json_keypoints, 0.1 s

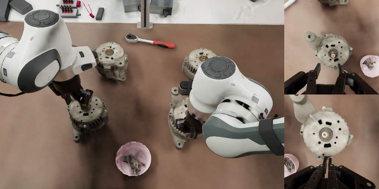R 346 -158 128, 0 -1 -100, -2 -100 1, 8. L 423 221 185, 0 0 -100, -33 -94 0, 49. Camera 0 0 911, 53 1 -84, 2 -100 0
{"right": {"points": [346.1, -157.0, 248.1, 346.4, -144.5, 128.0, 346.0, -172.3, 128.3]}, "left": {"points": [422.9, 221.1, 305.0, 411.0, 188.5, 185.0, 434.1, 254.0, 185.0]}}

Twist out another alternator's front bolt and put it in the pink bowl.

{"right": {"points": [347.3, -161.9, 248.1, 344.4, -152.3, 128.1, 349.6, -171.6, 128.1]}, "left": {"points": [378.4, 211.6, 297.2, 365.2, 179.7, 177.3, 392.6, 242.9, 177.2]}}
